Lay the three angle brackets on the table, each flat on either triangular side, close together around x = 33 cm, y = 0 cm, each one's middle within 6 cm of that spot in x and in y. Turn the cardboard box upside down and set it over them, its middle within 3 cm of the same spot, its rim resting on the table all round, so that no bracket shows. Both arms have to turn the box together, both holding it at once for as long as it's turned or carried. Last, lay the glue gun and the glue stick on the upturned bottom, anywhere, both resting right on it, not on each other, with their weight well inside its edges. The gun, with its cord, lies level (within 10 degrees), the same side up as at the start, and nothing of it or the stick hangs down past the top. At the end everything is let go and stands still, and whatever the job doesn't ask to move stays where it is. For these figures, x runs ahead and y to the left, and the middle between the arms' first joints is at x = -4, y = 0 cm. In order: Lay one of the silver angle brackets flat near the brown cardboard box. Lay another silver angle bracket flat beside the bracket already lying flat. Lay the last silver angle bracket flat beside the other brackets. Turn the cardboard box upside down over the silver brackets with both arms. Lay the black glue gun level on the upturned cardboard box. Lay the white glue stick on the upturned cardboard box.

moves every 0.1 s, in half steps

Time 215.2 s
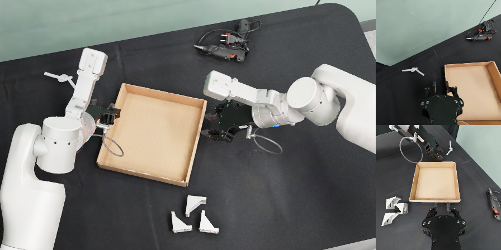C567 R511727341433573513520501598030e609648281 L456728353511577562597505477033e435686234

R485500568498502488500 L520498513484502497500e503466543
R488498547500502490500 L508496512492502501500
R491500539499502492500 L509498510494502501500
R494502536497500491500e460508511 L509500506492500499500
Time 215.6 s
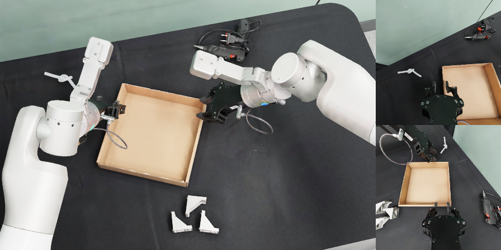C567 R509727350439578513521500598030e598648286 L458728354512582557597503476033e435681240

R494502536499502492500e460508510 L511498508492500499500
R489500527 L509498506494502499500
R495502519499500496500 L507500505494502499500
R498502514 L506500503
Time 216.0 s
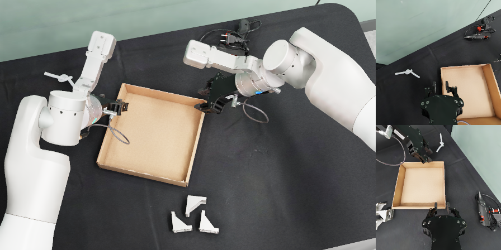C567 R508728355442580512521500598030e592649287 L459728355513584553597501475033e437678243

R498500514501502496500 L506500503496500499500e492482511
R497500516 L506500501e492480513
R497500516499500496500 L497498506497500504500
R497502516 L501500504496500501500
